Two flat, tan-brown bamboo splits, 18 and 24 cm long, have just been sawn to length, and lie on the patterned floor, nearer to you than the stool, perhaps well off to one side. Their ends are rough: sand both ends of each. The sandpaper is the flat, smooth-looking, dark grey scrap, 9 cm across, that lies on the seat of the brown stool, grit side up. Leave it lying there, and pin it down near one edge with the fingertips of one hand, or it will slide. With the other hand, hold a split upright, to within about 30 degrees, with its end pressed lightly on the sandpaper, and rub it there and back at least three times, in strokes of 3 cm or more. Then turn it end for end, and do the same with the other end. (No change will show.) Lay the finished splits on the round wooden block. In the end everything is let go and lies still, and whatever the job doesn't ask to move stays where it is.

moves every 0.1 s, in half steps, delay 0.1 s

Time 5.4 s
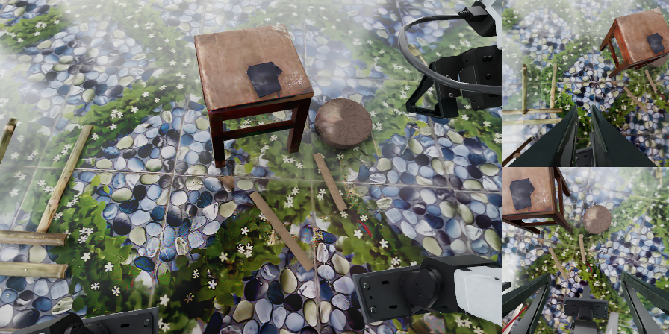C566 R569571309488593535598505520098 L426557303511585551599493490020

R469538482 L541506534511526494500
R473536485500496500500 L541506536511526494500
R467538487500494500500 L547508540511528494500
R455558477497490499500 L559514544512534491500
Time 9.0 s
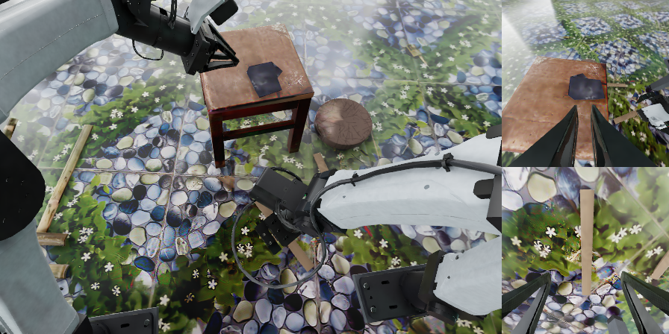C566 R521648280490599508579503561098 L499586350580557518527492404020

R509504496500502496500 L540502515512522487500
R509504496500502494500 L533504509510518488500
R509504496500502494500 L527508505507514489500
R509504496 L526508505507514491500
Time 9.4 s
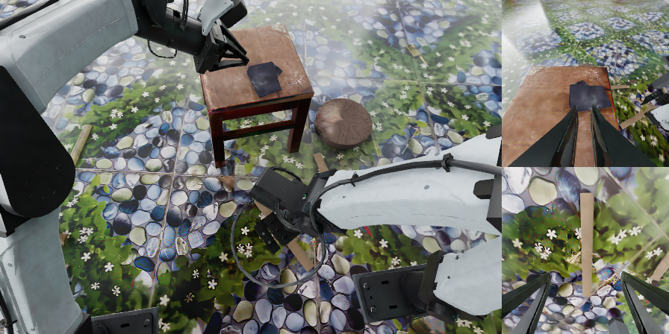C566 R521648280490599509580502560098 L503589352583554514520495402020

R507502497 L524506508507512491500
R506502498 L523504509507512491500
R504500499 L524504506505510492500
L522504507505510492500
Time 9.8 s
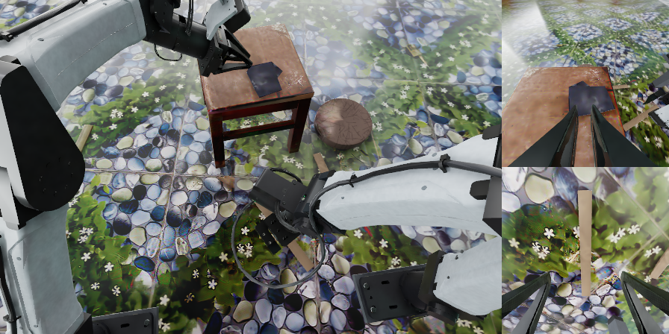C566 R522648280492599509580501560098 L504591352584553513517496402020

L519502504505510492500
L516496503505508492500
L513494501503508492500
L513492499503506492500
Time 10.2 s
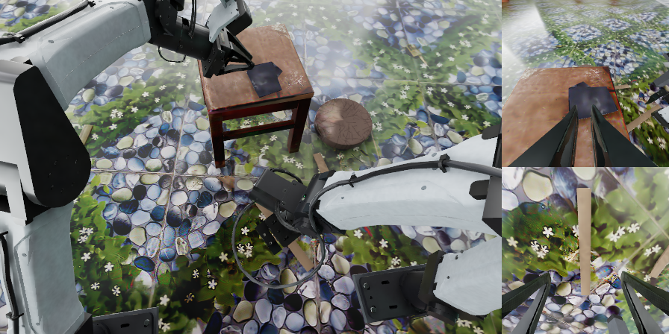C566 R522648280492599509580501560098 L505592353585552512516496401020

L513494499502506495500
L513494499502506495500
L510496498500506496500
L507500497
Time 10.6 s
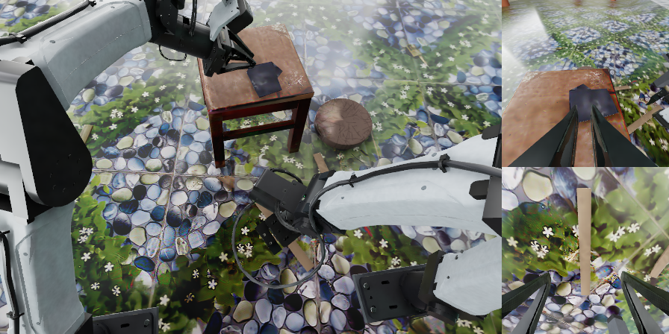C566 R522648280492599509580501560098 L506591353586550511514498401020

L503502497
hold
hold
hold
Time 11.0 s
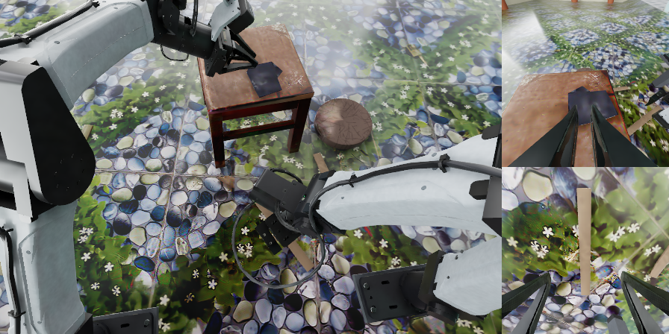C566 R522648280492599509580501560098 L507591353587549510513498401020

hold
hold
hold
R496530501501500502460
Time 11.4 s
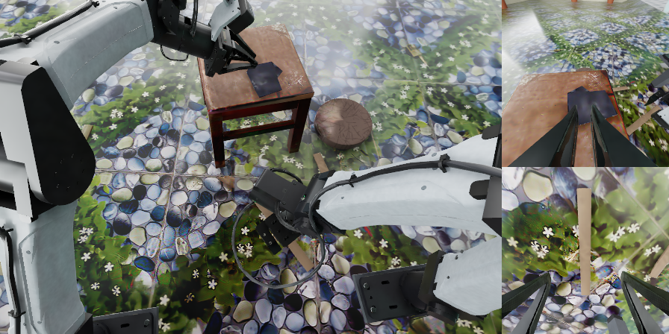C566 R522648280492599509580501560098 L507591353587549510513497401020

R497558503501500502460
R497572503501500502467
R497568503501500504487
R493554505502500506494
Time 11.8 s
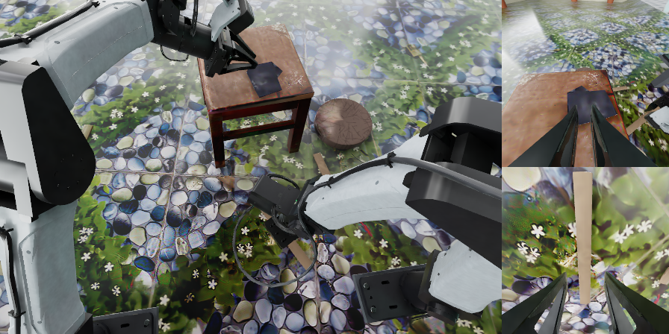C566 R523657279495600507580500560049 L507591353587549509513497401020

R492542507503500507500
R495532504502500506500
R495524504
R498520501
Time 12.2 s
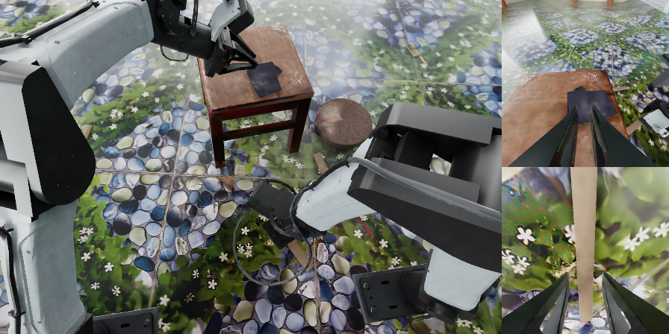C566 R522664280493599508580500560046 L507591353587549509513497401020

R502516499
R502514499
R502512499
R509514495
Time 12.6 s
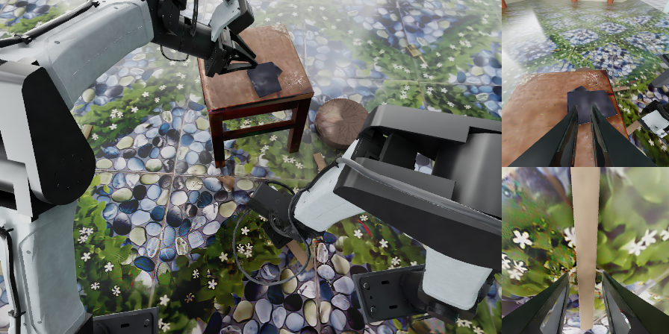C566 R521665280492599509580501560046 L507591353587549509513497401020

R514514491497500499500
R517512489497500497500
R522514485493500494500
R524514484493500494500
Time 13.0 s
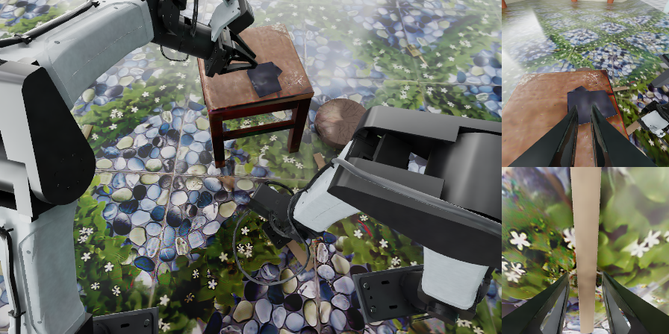C566 R521666280492599509580501560046 L507591353587549509513497401020

R524514484493500494500
R522514485493500494500
R522514485493500494500
R522514485493500494500
R522514485494500496500
R522514485494500496500
R522514485493500494500
R523514483493500494500
R523514483493500494460
R522514485493500494460
R522514485493500494475
R522514485495500493477
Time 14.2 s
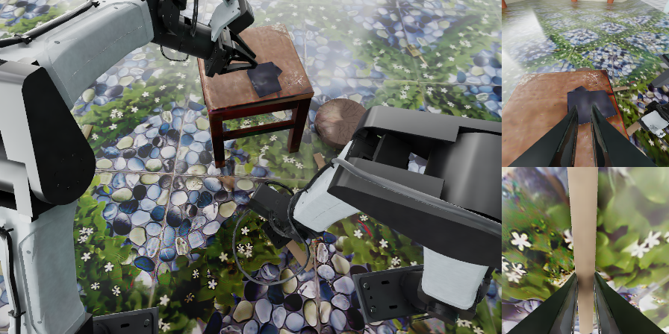C566 R521666280492599509580501560024 L507591353587549509513497401020

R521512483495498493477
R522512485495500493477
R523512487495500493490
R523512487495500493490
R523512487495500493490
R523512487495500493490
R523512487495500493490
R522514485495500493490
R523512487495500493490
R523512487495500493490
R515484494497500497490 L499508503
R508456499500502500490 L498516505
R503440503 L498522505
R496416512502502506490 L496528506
